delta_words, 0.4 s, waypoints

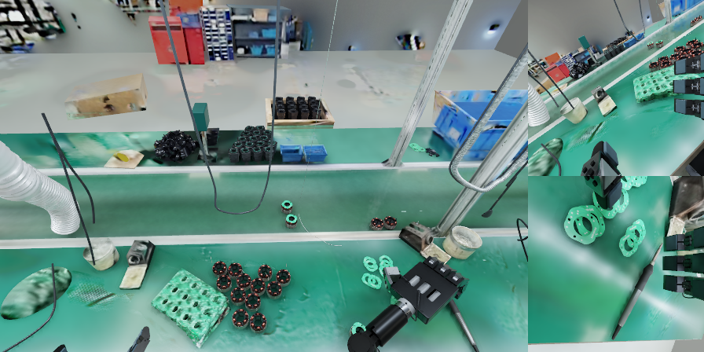R 455 770 355, 18 98 5, -98 18 11, 97, tips -113 -48 141, -146 -156 135, -122 -179 135, -95 -196 128. L -408 675 176, -30 35 89, 95 3 31, 114, tips -111 41 144, -161 174 130, -136 197 130, -109 215 122. Base. Camera 816, 0 66 75, 100 0 0

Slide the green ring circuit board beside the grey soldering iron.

R down 5 tipaway 0 close 1t500500500i500500500m500500500r500499500 L right 0t500500500i500500500m500499500 B500500500
